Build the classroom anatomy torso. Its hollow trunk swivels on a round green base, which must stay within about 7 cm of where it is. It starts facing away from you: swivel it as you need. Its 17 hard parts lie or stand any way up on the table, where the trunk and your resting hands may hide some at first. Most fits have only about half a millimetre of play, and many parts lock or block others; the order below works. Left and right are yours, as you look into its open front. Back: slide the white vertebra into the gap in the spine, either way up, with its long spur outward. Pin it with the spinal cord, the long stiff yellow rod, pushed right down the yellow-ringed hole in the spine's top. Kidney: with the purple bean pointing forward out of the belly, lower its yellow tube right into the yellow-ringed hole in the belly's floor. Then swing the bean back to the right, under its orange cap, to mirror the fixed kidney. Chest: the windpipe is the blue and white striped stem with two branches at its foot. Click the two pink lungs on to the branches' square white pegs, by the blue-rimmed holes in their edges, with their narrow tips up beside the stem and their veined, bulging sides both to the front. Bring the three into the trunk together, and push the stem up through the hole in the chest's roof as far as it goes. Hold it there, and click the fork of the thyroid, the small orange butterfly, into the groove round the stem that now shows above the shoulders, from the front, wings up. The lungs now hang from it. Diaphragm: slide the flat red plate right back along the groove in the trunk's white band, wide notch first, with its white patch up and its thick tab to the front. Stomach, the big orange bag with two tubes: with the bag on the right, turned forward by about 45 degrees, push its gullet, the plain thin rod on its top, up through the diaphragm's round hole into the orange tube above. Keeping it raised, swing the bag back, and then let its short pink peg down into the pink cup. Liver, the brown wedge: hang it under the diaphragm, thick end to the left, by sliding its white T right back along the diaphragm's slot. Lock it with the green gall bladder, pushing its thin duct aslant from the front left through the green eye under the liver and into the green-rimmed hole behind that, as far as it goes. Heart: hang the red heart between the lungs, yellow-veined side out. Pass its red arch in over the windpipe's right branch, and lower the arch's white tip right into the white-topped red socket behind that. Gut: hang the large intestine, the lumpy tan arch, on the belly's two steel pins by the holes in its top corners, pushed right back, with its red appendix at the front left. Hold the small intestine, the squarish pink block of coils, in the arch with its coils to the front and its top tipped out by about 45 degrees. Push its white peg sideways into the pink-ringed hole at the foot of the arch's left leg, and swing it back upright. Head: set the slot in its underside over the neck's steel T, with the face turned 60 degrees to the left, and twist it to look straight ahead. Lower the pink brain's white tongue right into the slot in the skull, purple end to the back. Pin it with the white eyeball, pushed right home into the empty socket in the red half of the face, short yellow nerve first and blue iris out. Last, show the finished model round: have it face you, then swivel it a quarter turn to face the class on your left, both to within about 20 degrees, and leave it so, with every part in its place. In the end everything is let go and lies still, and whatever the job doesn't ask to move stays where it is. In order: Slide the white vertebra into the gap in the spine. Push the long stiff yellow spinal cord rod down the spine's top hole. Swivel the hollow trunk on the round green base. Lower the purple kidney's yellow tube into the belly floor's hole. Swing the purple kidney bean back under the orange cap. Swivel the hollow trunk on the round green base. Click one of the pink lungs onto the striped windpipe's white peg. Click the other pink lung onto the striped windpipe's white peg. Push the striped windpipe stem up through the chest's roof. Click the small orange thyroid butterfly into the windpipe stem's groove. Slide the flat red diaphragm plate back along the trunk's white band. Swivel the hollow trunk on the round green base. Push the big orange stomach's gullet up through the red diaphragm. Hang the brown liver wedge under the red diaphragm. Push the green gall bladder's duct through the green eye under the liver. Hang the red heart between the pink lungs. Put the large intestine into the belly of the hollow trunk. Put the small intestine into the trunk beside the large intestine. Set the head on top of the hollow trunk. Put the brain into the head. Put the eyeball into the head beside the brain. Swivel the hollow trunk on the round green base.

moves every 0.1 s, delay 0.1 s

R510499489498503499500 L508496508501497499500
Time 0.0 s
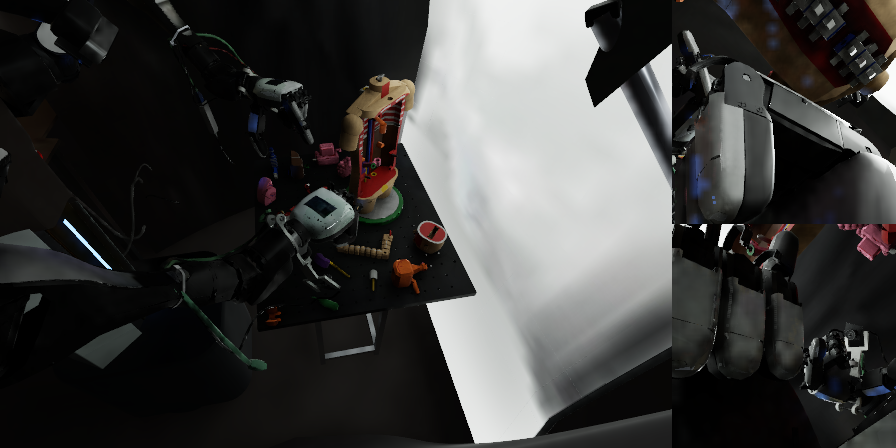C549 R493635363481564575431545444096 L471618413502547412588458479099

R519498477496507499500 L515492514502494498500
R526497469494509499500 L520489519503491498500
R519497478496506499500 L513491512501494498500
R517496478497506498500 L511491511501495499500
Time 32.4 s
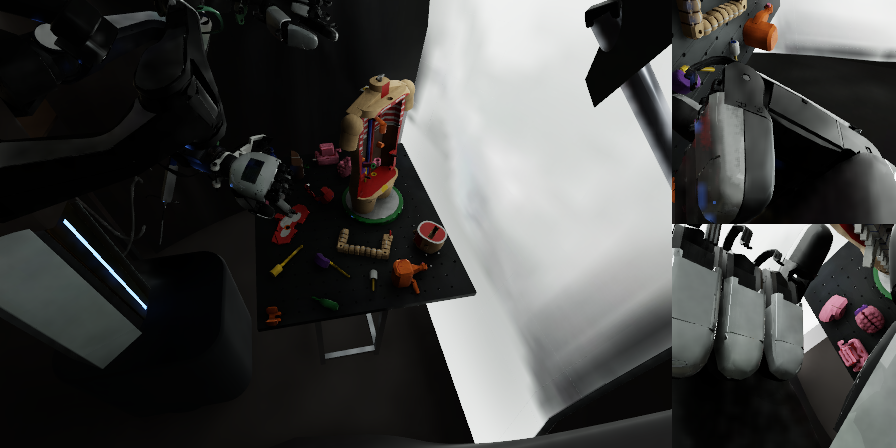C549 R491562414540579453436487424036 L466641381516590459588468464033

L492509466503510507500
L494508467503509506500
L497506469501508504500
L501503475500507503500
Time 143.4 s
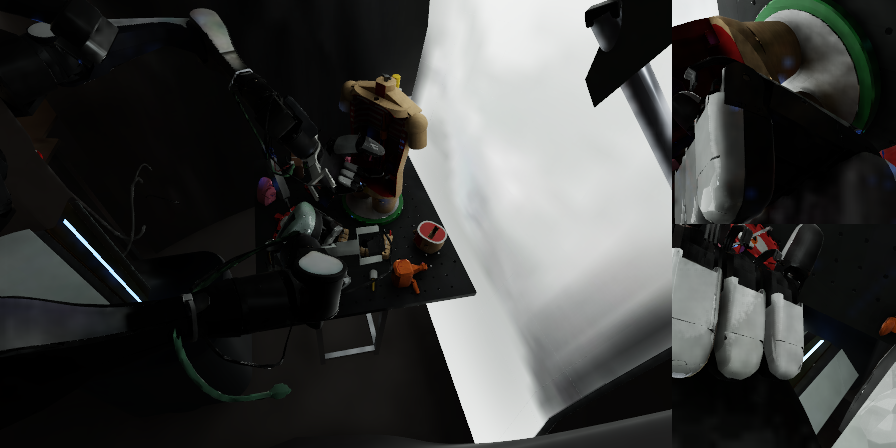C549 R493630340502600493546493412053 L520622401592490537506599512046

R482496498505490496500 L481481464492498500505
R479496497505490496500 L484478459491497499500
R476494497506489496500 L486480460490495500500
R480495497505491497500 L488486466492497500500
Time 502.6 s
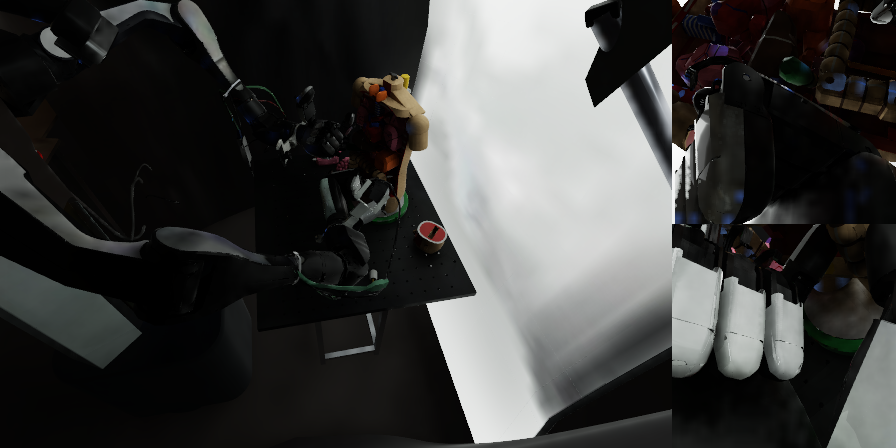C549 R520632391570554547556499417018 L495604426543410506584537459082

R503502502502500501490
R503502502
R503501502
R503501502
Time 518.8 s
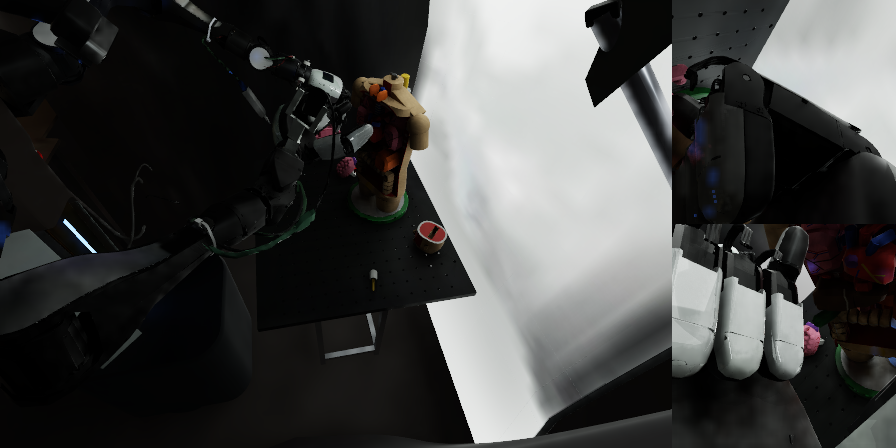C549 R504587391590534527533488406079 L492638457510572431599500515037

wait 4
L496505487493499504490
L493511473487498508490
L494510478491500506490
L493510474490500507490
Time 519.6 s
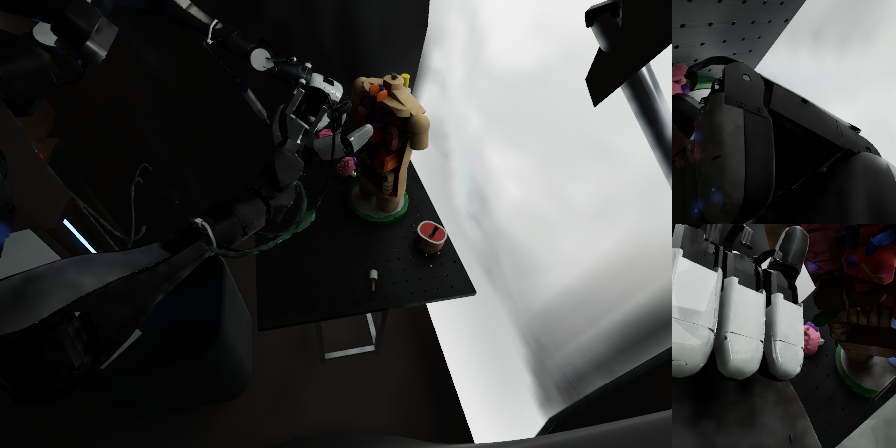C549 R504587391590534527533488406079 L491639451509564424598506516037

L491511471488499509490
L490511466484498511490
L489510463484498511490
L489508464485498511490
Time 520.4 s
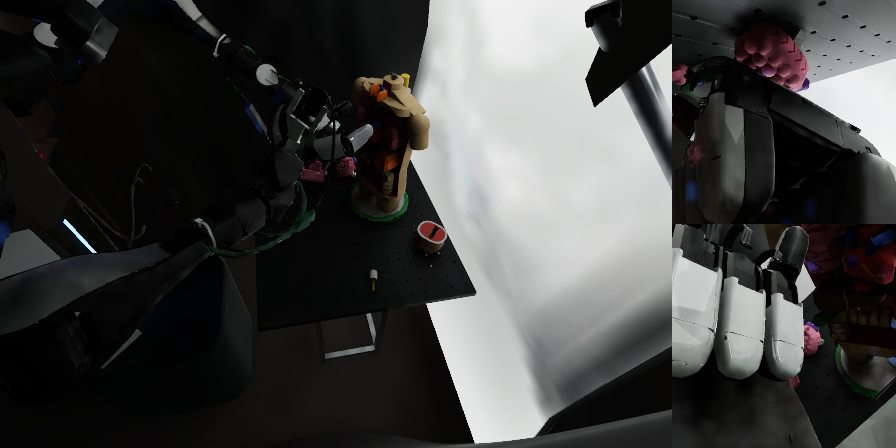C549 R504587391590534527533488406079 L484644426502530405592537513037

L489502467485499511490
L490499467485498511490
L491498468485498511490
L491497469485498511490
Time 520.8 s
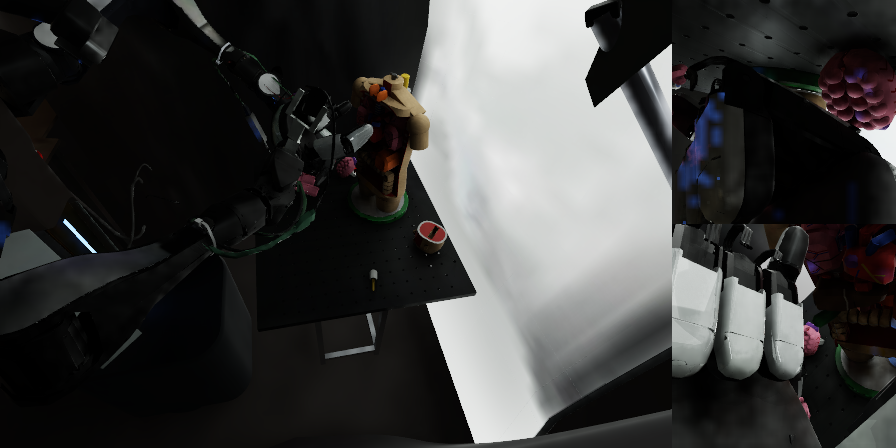C549 R504587391590534527533488406079 L481643414502509400585552507037

L491497469484499511490
L492495471484498511490
L493493471483497512490
L495492473484497511490
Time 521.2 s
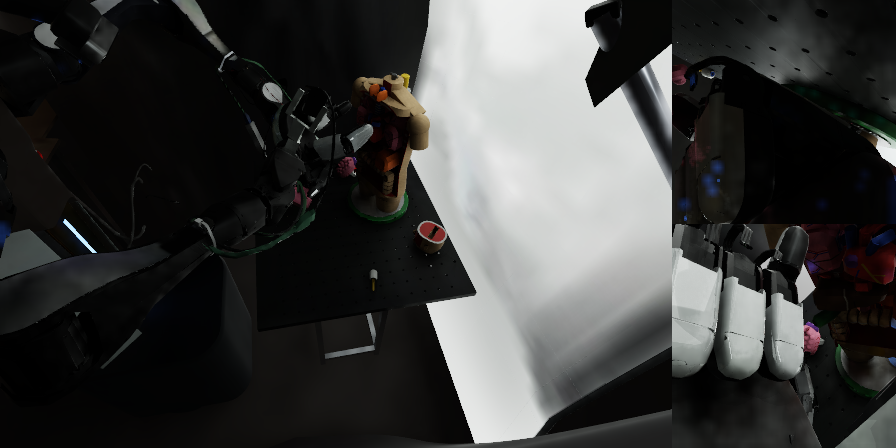C549 R504587391590534527533488406079 L477641402505488401576565496037

L495492474484497511490
L496491475484497511490
L497490476484497512490
L498490478485497511490
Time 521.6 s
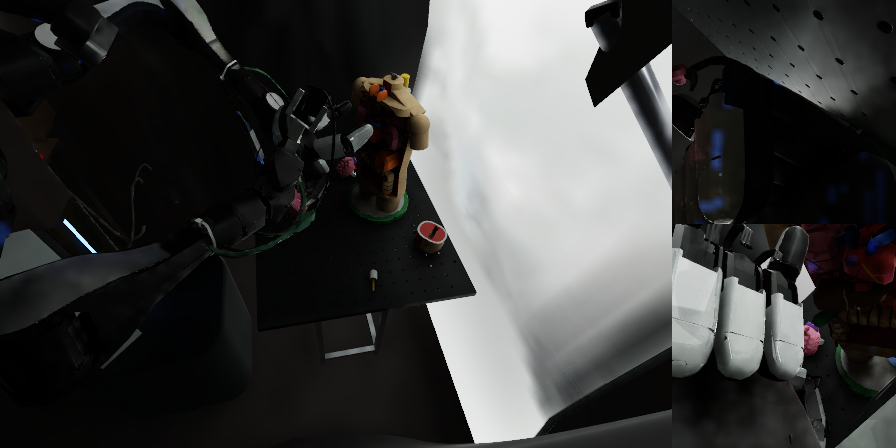C549 R504587391590534527533488406079 L476637392514468406566573484037

L498490479485498510490
L500489481484497511490
L502489482484497511490
L503489483485496511490
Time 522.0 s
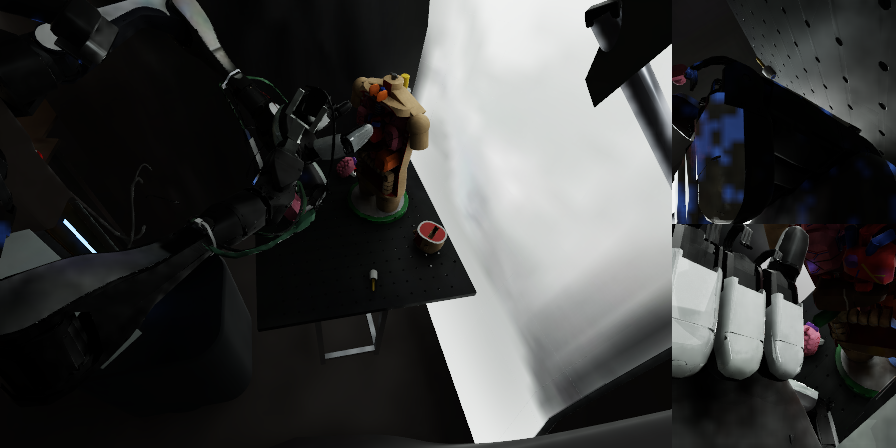C549 R504587391590534527533488406079 L476632384524451416556577471037

L503489485485496511490
L503489486485496511490
L504490487485496511490
L506490489484496511490
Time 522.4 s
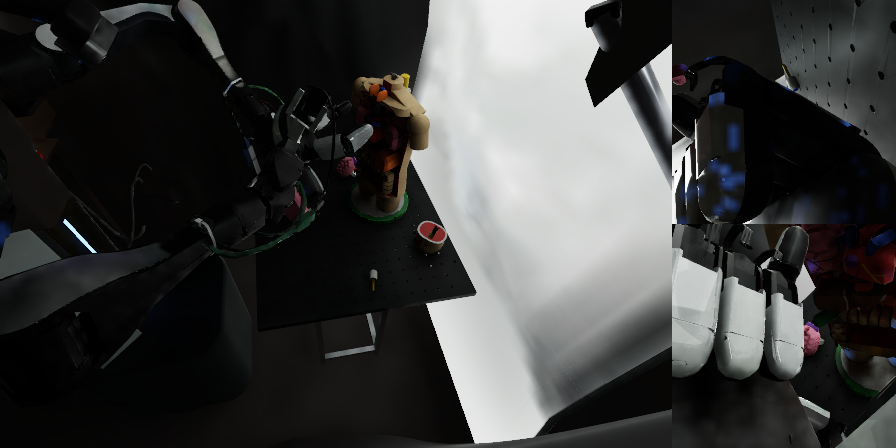C549 R504587391590534527533488406079 L478627379537440429547578458037

L507490490484496511490
L508492492485496511490
L508492493485496511490
L509493494485495510490
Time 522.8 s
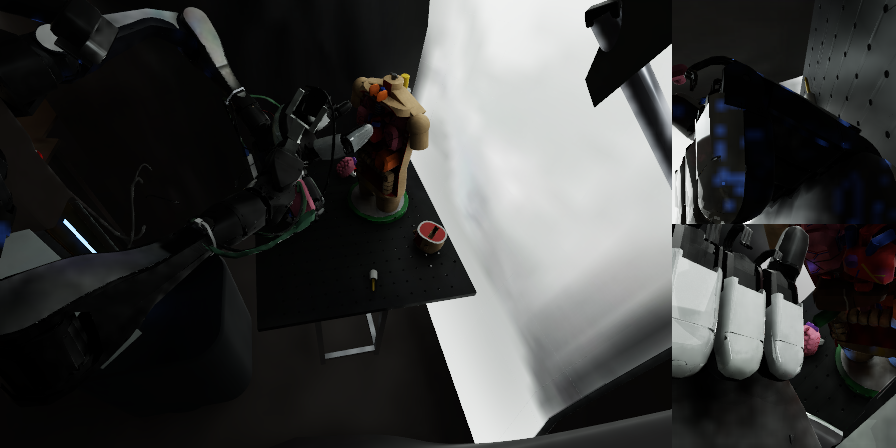C549 R504587391590534527533488406079 L481622376551433446538574444037

L510494495485495510490
L511495497485495511490
L511496498485495510490
L511497500485494510490
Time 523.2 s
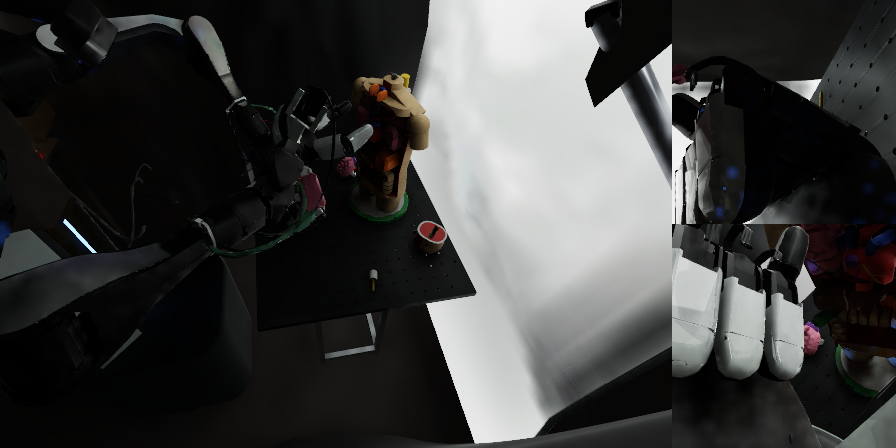C549 R504587391590534527533488406079 L486619375564432465533566432037

L512498501485494511490
L512500502485494510490
L512501503485494509490
L512503504485494510490
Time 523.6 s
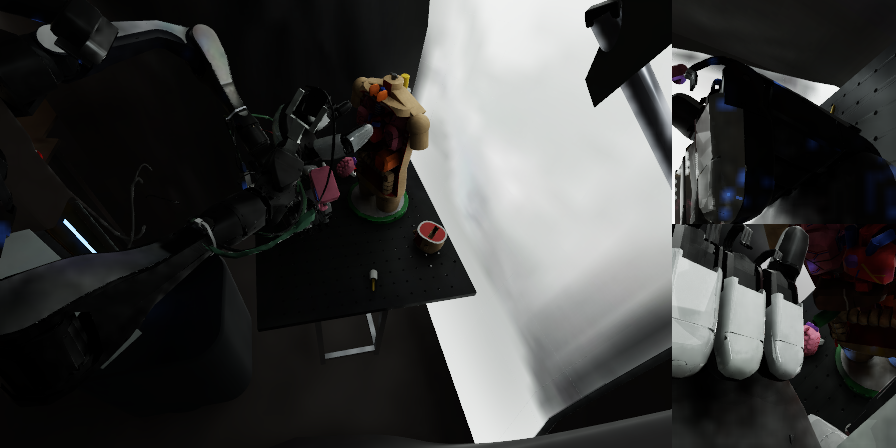C549 R504587391590534527533488406079 L491618376576437485531555423037

L511504504486494510490
L511505505486493510490
L512506506485493510490
L511508508485493509490
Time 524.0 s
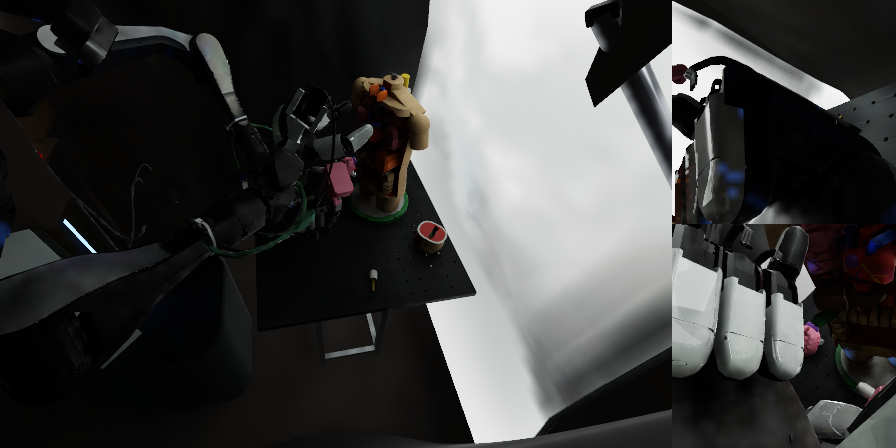C549 R504587391590534527533488406079 L497619378585448505531543416037

L510509508485493509490
L510512509486493509490
L509512509486493509490
L509514510486492509490
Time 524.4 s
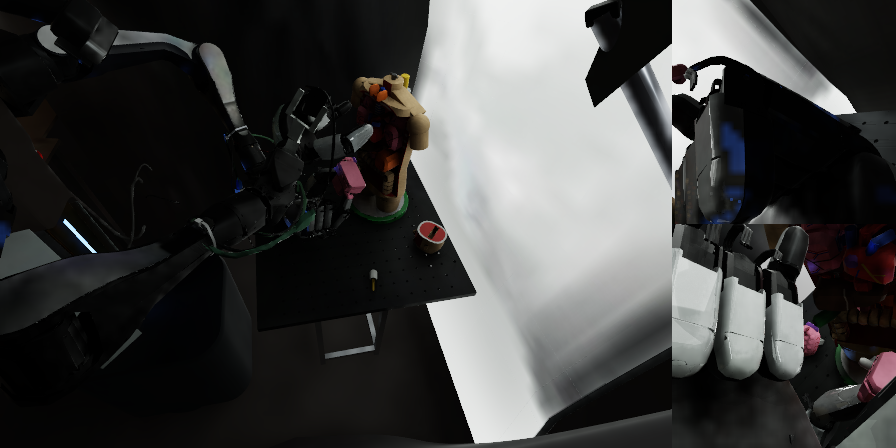C549 R504587391590534527533488406079 L501622382590462523535530411037

L508515511485492508490
L506516511485492508490
L505517511486492508490
L504519511486491508490
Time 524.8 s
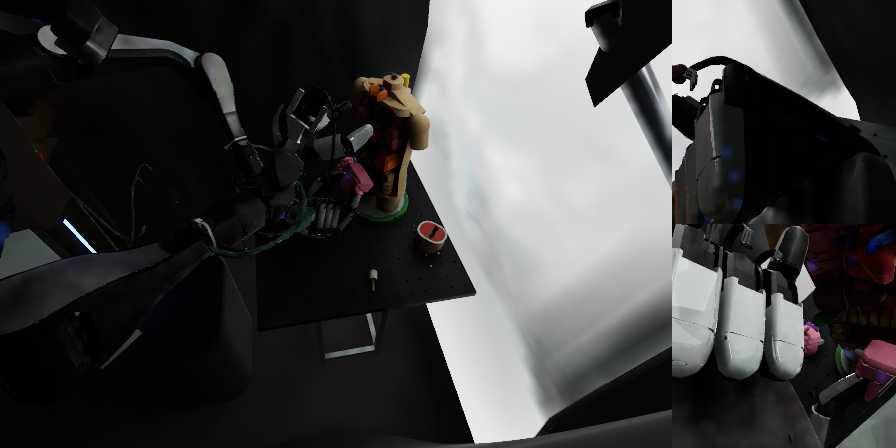C549 R504587391590534527533488406079 L505628387590480540543516411037

L503520512486491508490
L502520511487492507490
L500521507489494507490
L497522503492495506490
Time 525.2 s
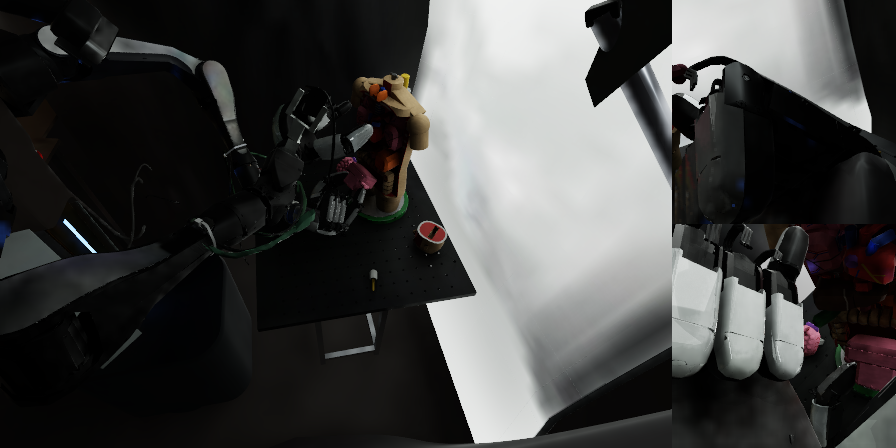C549 R504587391590534527533488406079 L507632394585496553553502415037

L496520497496498506490
L500500500500500500490
L500500500500500500490
L500503499
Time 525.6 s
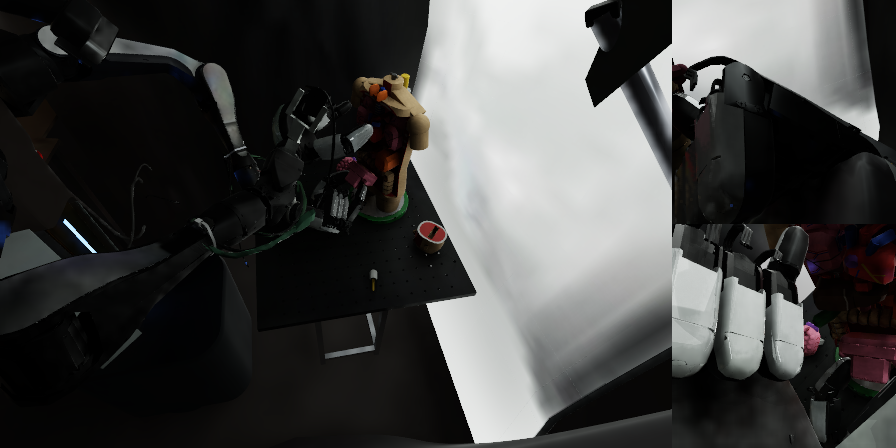C549 R504587391590534527533488406079 L508633396582501557557498418037

L500503500
L500502499
L500502500
L500504500500501504490
L501505500499501507490
L501505500499501508490
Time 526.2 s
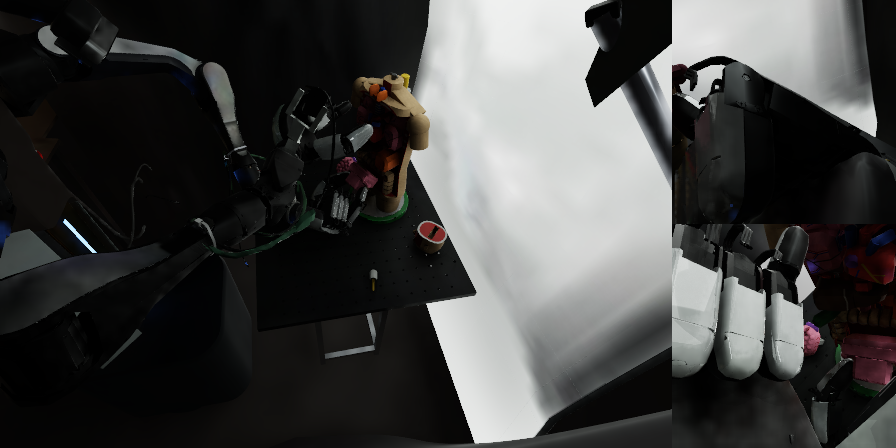C549 R504587391590534527533488406079 L508634396583504556556500417037

L501504502499501508490
L502503503499501505490
L503502504
L503503504
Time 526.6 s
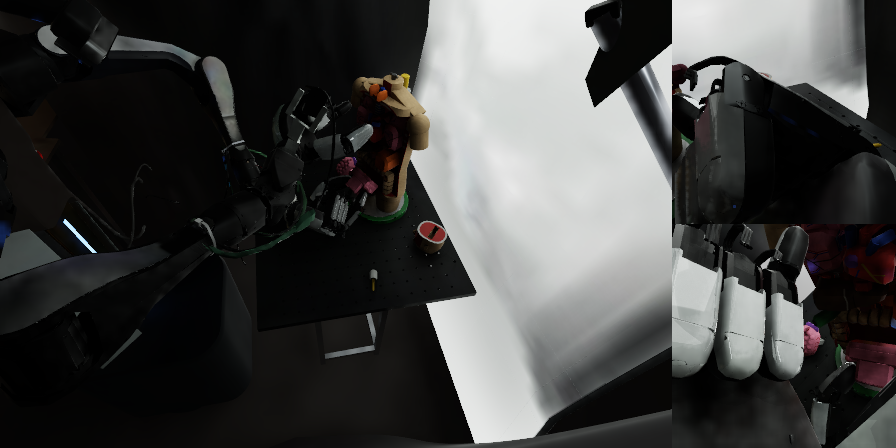C549 R504587391590534527533488406079 L508637396583514555555504416037

L503504502
L503504503
L503504502
L502503502
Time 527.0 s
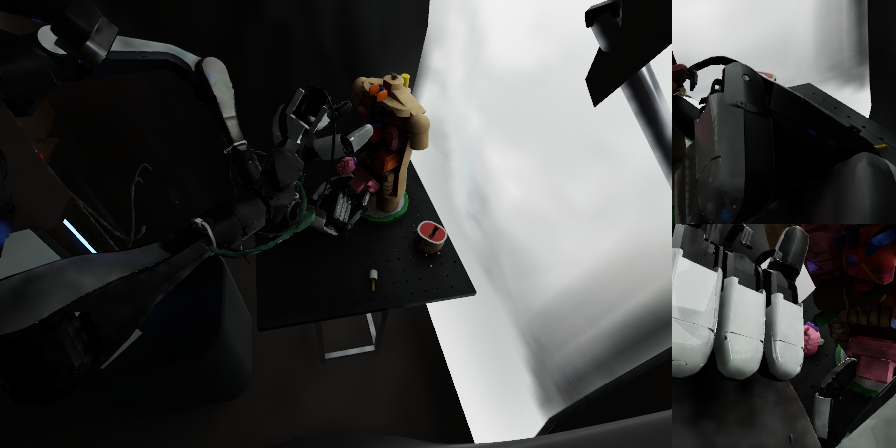C549 R504587391590534527533488406079 L510638397583513555555503416037

L503502503
L503501503
L504501503
L504501504
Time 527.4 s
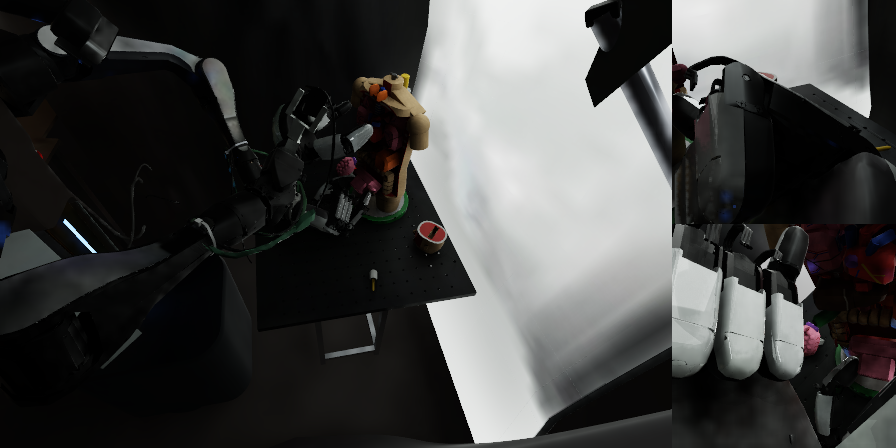C549 R504587391590534527533488406079 L511638397583513554554503416037

L504501504
L504501504
L504501504
L503501504
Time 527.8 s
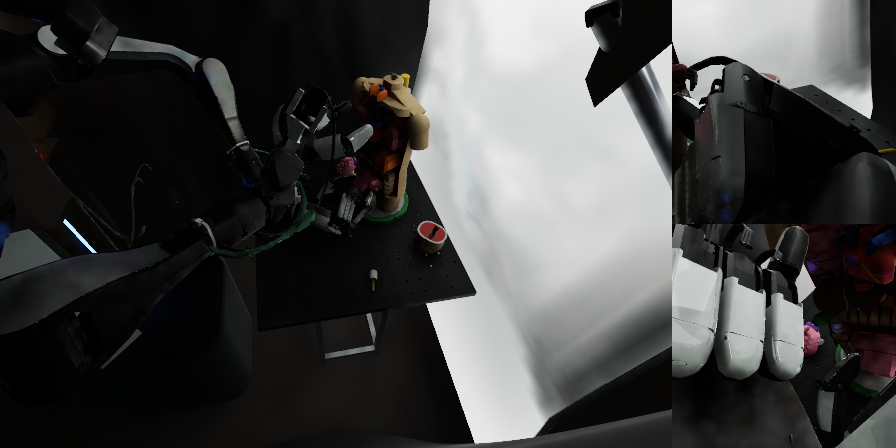C549 R504587391590534527533488406079 L512638398583514554554503416037

L501501503
L501501502
L501501502
L501502502
L500502502
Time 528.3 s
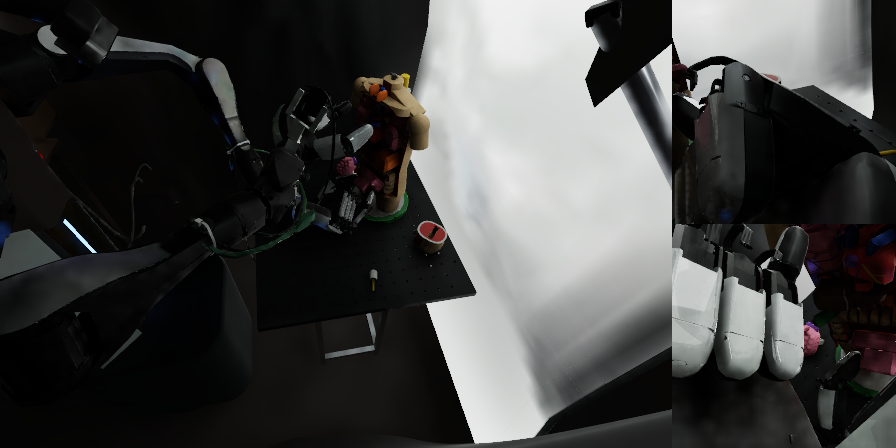C549 R504587391590534527533488406079 L512638398583513554554503416037

L500501502
L500502502
L500502501
hold
L500501501
L500502502
L500502502
L500502502501500499490
L501503503
L501504504502499500490
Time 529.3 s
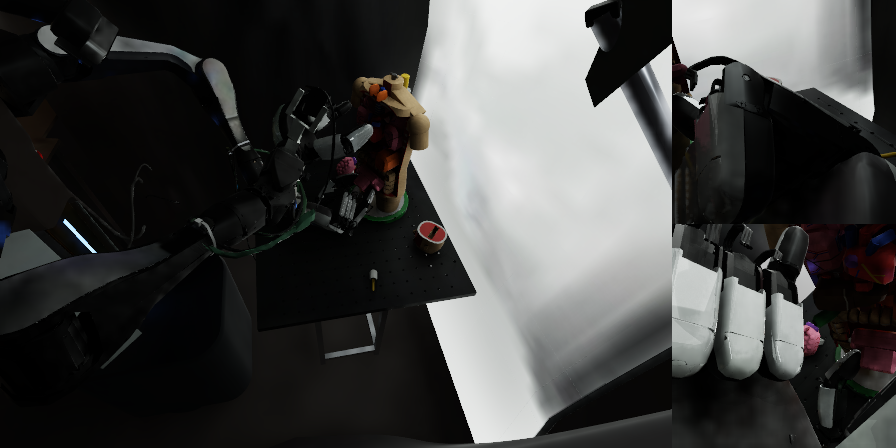C549 R504587391590534527533488406079 L513637398583512554554502416037

L501506504
L502506504
L503507505
L503507505
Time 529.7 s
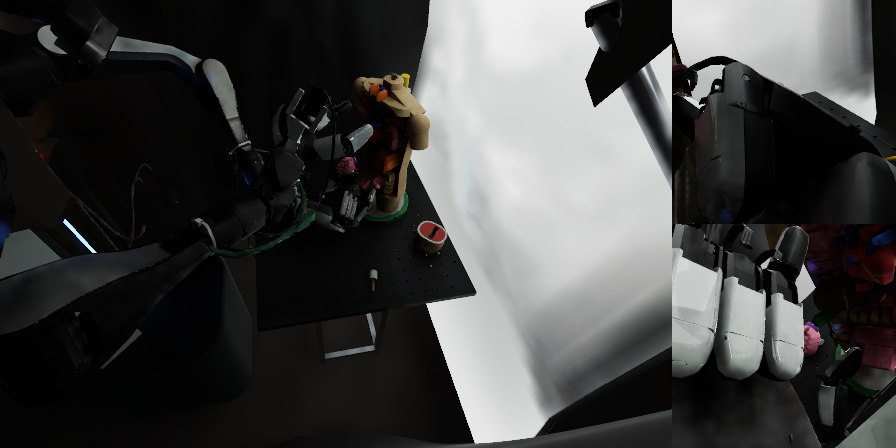C549 R504587391590534527533488406079 L513637399583511554555501416037

L503506505502500501490
L503506505
L504507505
L503507505
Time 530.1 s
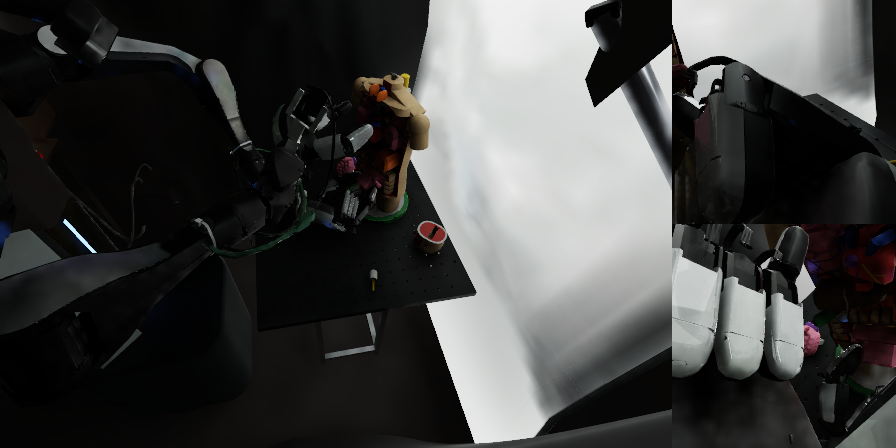C549 R504587391590534527533488406079 L514637399584511554554500416037

L502507505503499501490
L502507505503499501490
L502507505503499501490
L502507505503499501490
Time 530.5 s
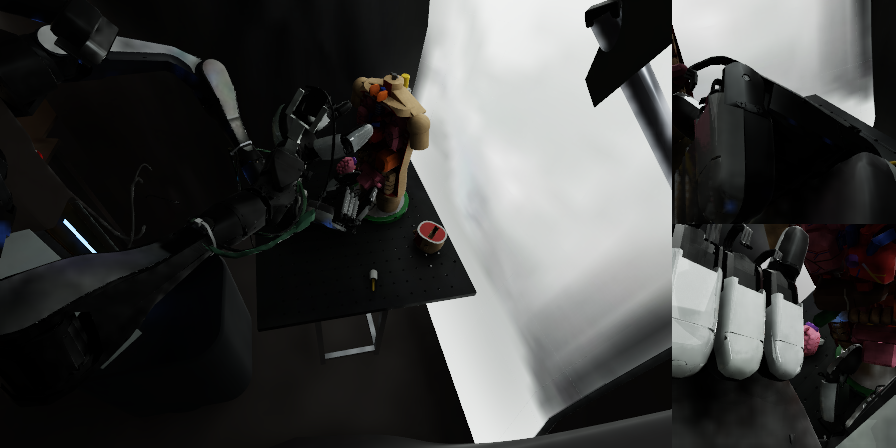C549 R504587391590534527533488406079 L514637399584511554554500416037

L502507504503499502490
L502507505503499502490
L502507505503499501490
L502506505503499501490
L502507505503499502490
L502507505504499501490
L502507505504499501490
L502507505503499502490
L501506504502499504490
L500505504501499506490
L499505502498500507490
L497501500496500506490
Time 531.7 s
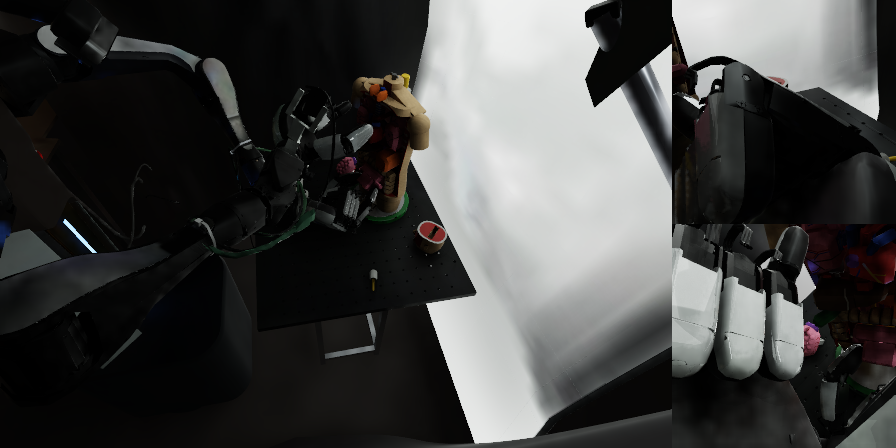C549 R504587391590534527533488406079 L514638400582514555555504417037

L497498498497500503490
L498498497497501502490
L499498497
L499498497
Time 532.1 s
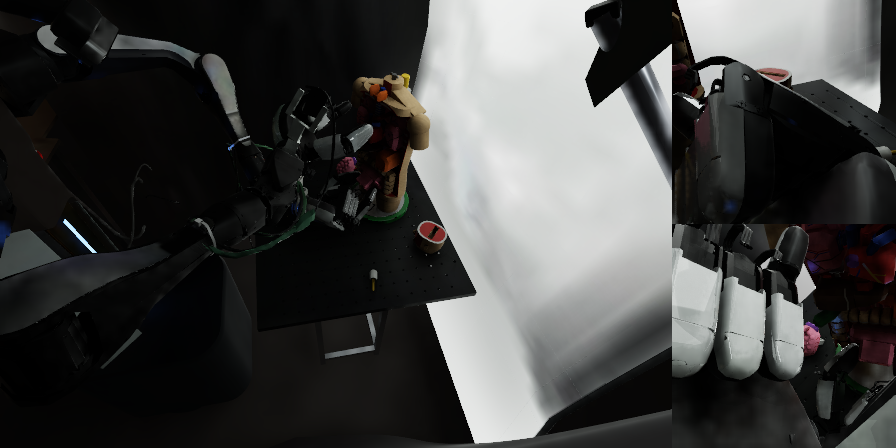C549 R504587391590534527533488406079 L514638401582516555555505417037

L499498496
L499498496
L500498497
L500498498
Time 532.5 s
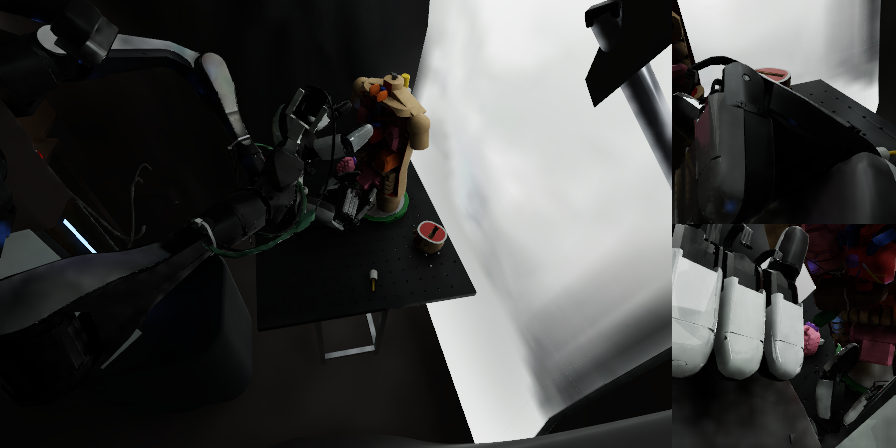C549 R504587391590534527533488406079 L514638401582518555555505417037

hold
hold
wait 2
L501501499499500498490
L501501499498500497490
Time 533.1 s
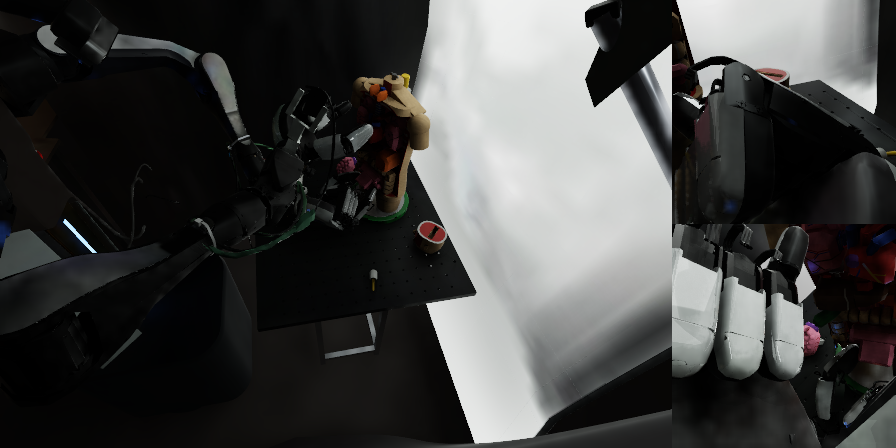C549 R504587391590534527533488406079 L514638401582518554555504416037

L502501499499500497490
L502500501500499497490
L503500502
L503500502501500498490
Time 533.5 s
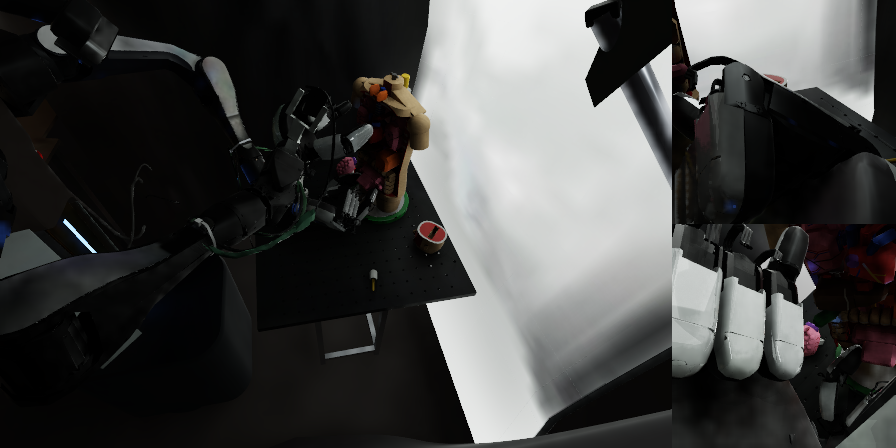C549 R504587391590534527533488406079 L514638400582517554555501416037

L502500502
L501500503
hold
hold
